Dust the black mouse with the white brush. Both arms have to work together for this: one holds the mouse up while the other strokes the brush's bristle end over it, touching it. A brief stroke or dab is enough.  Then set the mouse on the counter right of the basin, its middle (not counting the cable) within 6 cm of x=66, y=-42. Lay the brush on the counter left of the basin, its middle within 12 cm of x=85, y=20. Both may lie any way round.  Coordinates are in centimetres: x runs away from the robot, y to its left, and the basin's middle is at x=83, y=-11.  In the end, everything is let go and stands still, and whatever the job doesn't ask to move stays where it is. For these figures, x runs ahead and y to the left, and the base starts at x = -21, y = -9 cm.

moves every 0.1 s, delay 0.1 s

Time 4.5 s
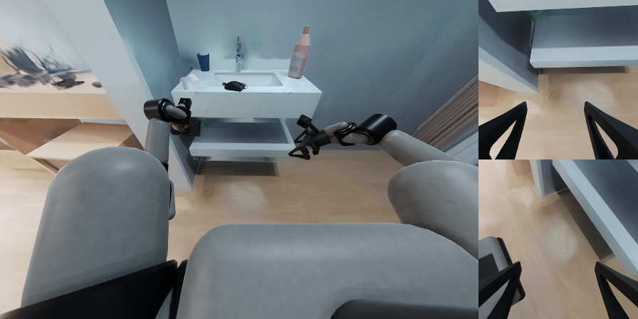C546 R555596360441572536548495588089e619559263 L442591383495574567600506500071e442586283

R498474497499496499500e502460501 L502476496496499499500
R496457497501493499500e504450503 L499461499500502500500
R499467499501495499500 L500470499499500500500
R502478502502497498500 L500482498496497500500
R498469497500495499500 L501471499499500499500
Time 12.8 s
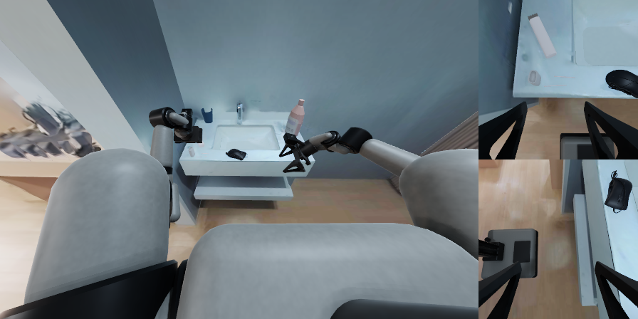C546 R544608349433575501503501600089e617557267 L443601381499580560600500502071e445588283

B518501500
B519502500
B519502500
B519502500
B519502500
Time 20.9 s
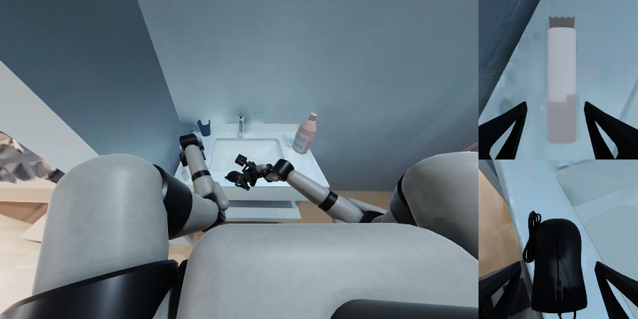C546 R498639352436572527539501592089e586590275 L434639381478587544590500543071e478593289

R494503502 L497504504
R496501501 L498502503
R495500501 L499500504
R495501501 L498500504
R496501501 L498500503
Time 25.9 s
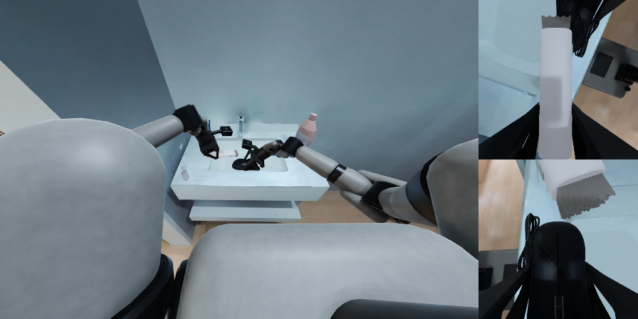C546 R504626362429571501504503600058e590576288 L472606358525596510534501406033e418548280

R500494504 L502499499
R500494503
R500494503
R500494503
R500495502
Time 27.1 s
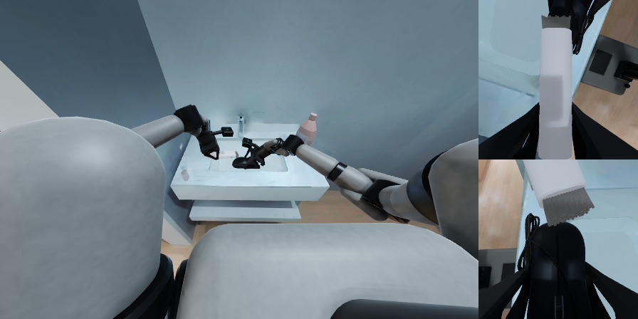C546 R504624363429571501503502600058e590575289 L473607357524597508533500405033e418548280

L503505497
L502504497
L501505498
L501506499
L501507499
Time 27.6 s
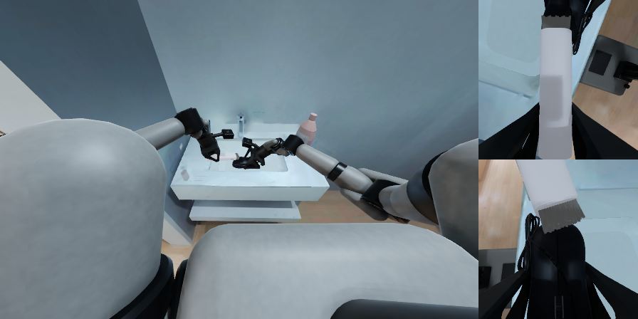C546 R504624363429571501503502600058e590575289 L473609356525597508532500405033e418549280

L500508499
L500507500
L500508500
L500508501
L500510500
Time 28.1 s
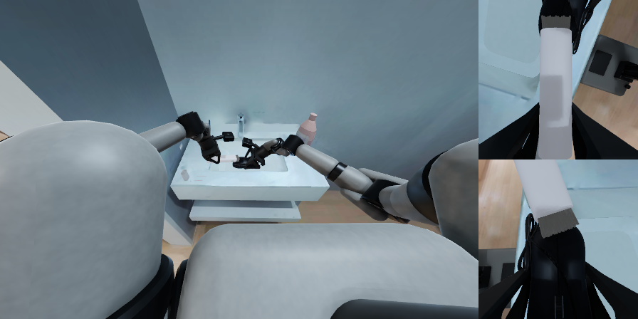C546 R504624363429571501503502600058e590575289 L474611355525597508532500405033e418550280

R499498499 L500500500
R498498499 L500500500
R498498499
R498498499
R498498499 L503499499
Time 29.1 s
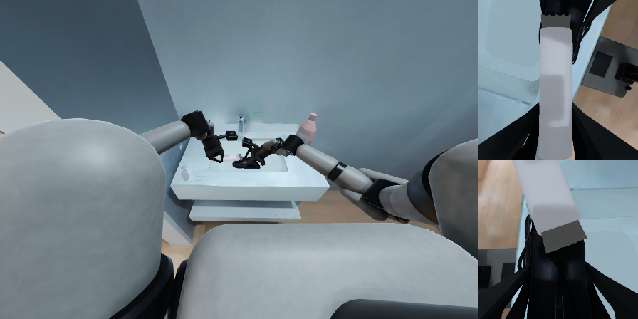C546 R504624363429571501503502600058e590575289 L477610356525596509532501405033e420551281

L490503499
L488505499
L489506499
L489507499
L485504499
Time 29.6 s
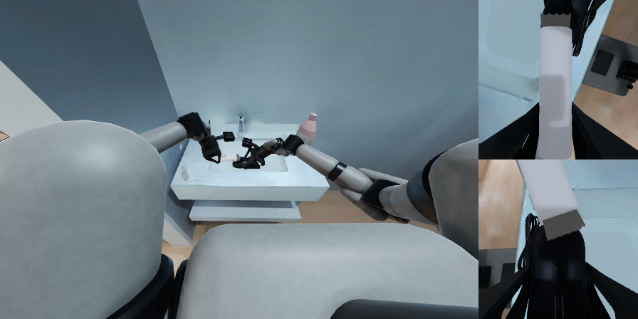C546 R504624363429571501503502600058e590575289 L474611356525596509531501405033e418550280

L482501499
L481486500
L481473501
L488479502
L497489502
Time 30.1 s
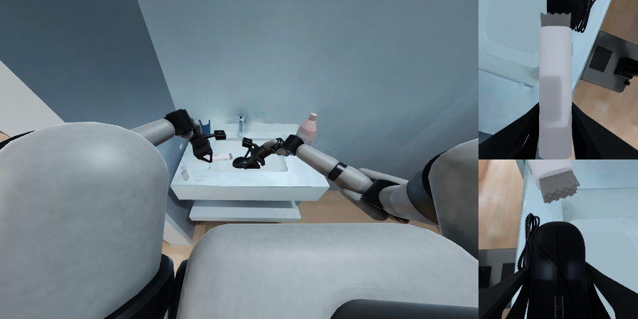C546 R504624363429571501503502600058e590575289 L465609356524597507533499406033e416547276

L503497499
L503499498
L503499498
L502499498
hold
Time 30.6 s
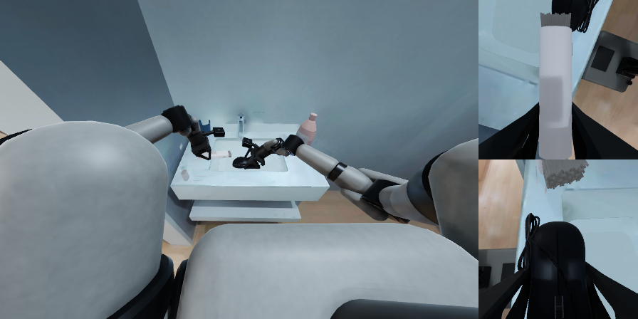C546 R504624363429571501503502600058e590575289 L464606356524597509533501406033e415546276

hold
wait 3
R515500500500502500490 L493504510501493498490
R530501499500504500490 L486509520502486496490
R539502499500506500490 L482512523502483497490
R540506496499507499490 L485512518501485497490
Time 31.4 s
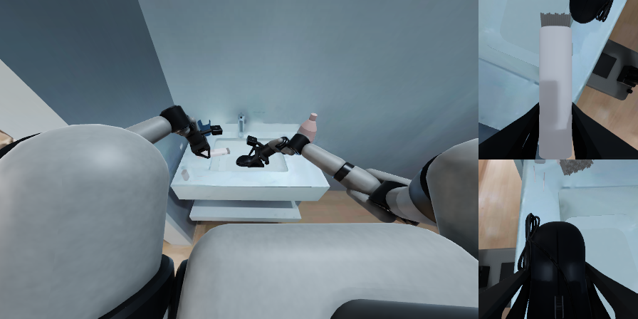C546 R511623364429570504506500600058e594574286 L462608361527595513542501409033e416549277

R536505495499506500490 L488510517501487497490
R536503497500505500490 L486509519502486498490
R537503498500506500490 L486510518502485498490
R536504496499506500490 L487510517501486498490
R536504496499506500490 L486511516501486498490
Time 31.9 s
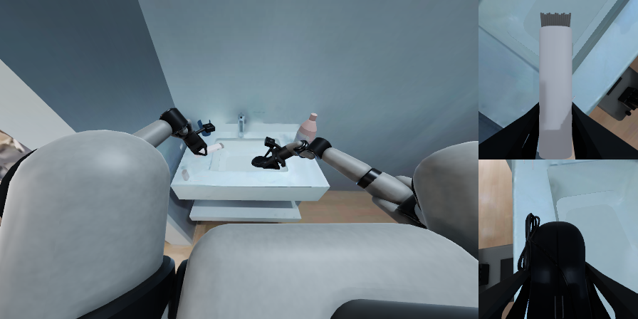C546 R530624363430570511517501599058e604571278 L456613370528593523562501421033e419557279

R537503496500506500490 L486509518502486498490
R537503496500506499490 L487510517502486498490
R536504496499506499490 L487511516502486498490
R535503497499506500490 L486511516502486498490
R535503497500505500490 L486510516501486498490
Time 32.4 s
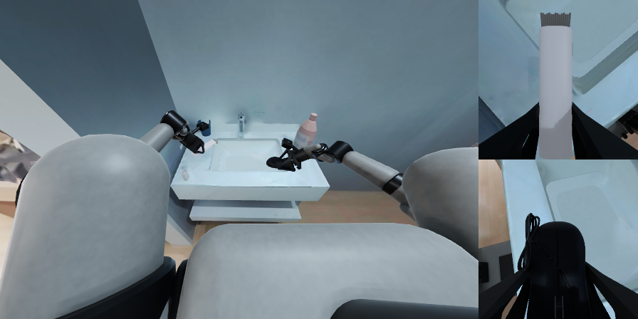C546 R547625363432571518526501596058e611567272 L450617378526591532577501436033e423565281

R537504496500506500490 L487510516501486499490
R538505496499506500490 L486510517502486499490
R540506496499506499490 L487511516502487499490
R539506497499507499490 L486514514502486499490
R538506497499507499490 L489515513502486499490
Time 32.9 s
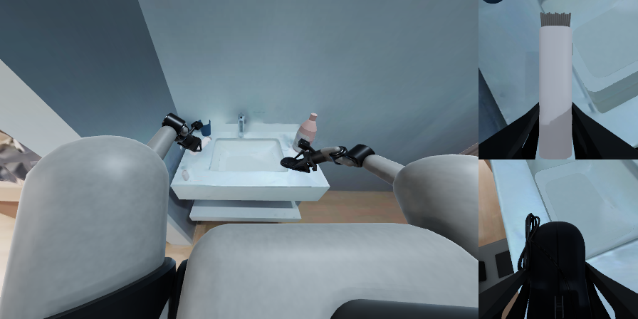C546 R566625362433570525536501593058e616562265 L443622387520589542590500457033e431573285

R538507497499506500490 L489516513502487499490
R534515497499505500490 L491520511502488500490
R527522497499504500490 L492520509502489500490
R519523495 L496519507502491499490
R513517497 L497514505501493500490
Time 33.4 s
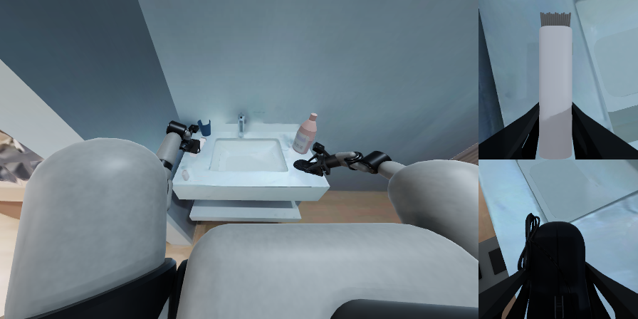C546 R583631362437571531544500590058e618561263 L438630393512586549597500476033e440579288

R505513499 L497513503500496501490
R501513499 L498513501
R498511499 L496512500
R499510499 L496509501
R499510498 L496509500
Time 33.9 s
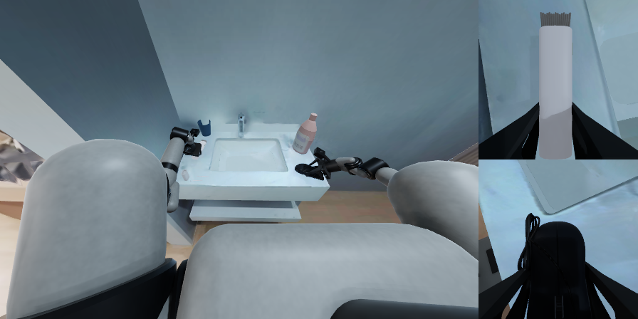C546 R586637362437571531545500589058e616565263 L438636394511586550598499480033e444581289

R499508498 L497506500
R498507498 L497505500
R499508498 L497507500
R498509498 L496508500
R498506498 L497506500
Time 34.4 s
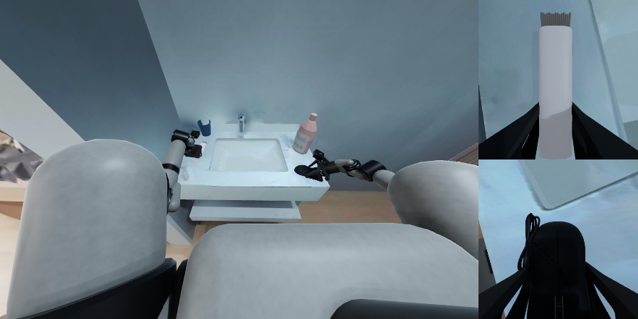C546 R587640362437571531545500589058e615567263 L438639394511586550598499480033e445582289

R498503498 L497502500
R499502498 L497500500
R499502498 L497499500
R499502498 L496499500
R499502498 L496500500
L498500500
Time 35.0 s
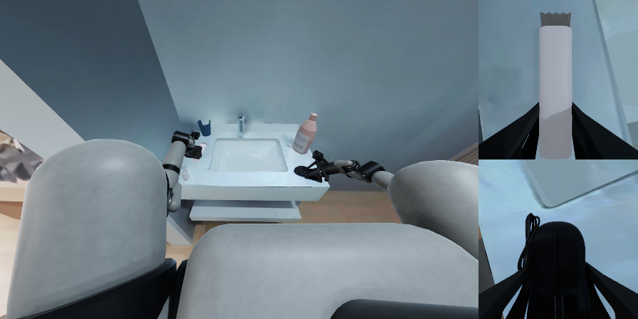C546 R586641362436571531545501589058e614568263 L437641394510586550598500481033e445582289

hold
hold
R500500500500501500533 L499499500500500500539
R500500500500501500533 L499499500500500500539
R500500500500500500528 L499499500500500500534
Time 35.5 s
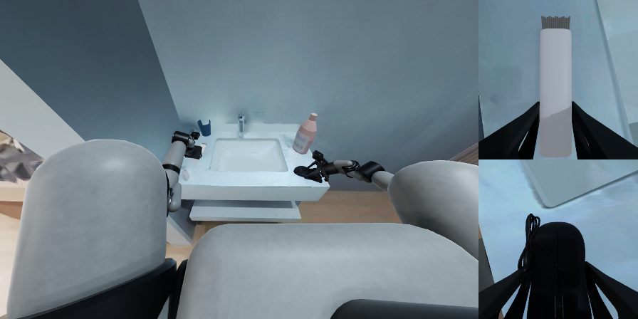C546 R586641362436571531545501590062e614568263 L437641394510586550598500481037e445582289

R501500500500500500508 L500500500500500500514
hold
hold
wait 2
R502491499 L500490498
R503482498 L499481497
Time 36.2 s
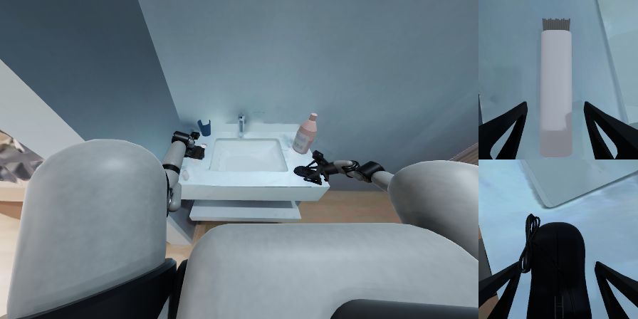C546 R586641362436570531545501590089e615567263 L437641394510586550598500481070e445582289

R506471497 L499469495
R511464498 L498464493
R512462496 L499460493
R512463494 L499461492
R508479495 L500475496
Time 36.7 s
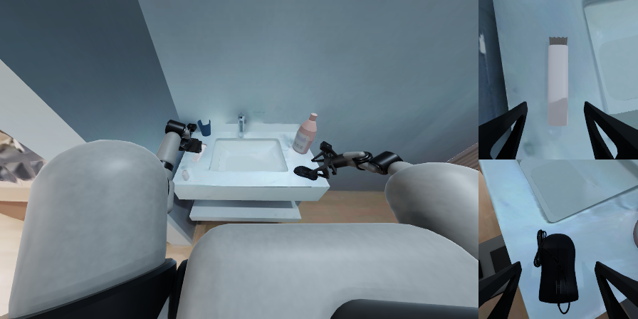C546 R588625361435569531544501590089e619557261 L436625391508586550598501482070e441581287

R505495498 L501490499
R500502498 L503500498
R499502498 L503502497
R499501498 L503501497
R499501498 L503501497
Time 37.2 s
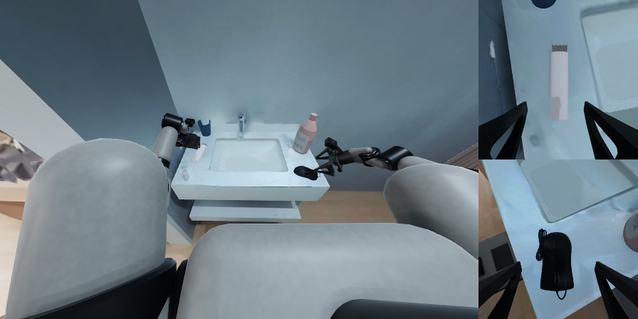C546 R591621360436570531544500590089e621552260 L435620392508586551598502481070e439579287

L502501498
L501501499
hold
hold
hold
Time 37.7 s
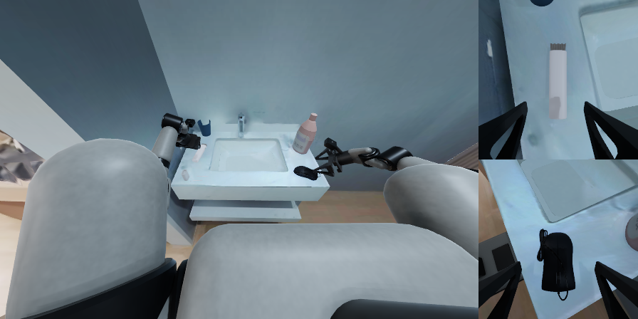C546 R590622360436570531544501590089e621552260 L436620391509586551598501481070e439579287

hold
hold
hold
hold
hold
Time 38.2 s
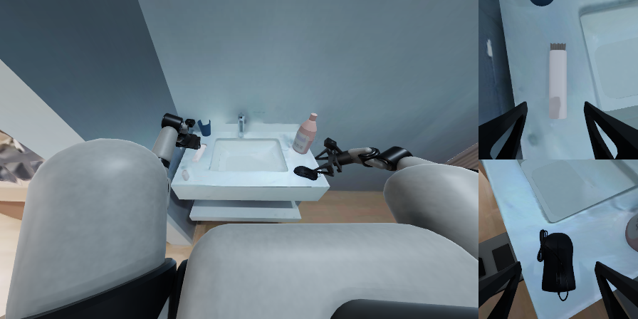C546 R590622360436570531544501590089e621552260 L436620391509586550598501481070e439579287

hold
hold
hold
hold
hold
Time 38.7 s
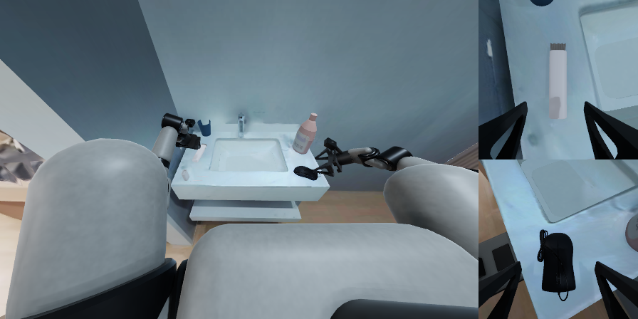C546 R590622360436570531544501590089e621552260 L436620391509586550598501481070e439579287

done
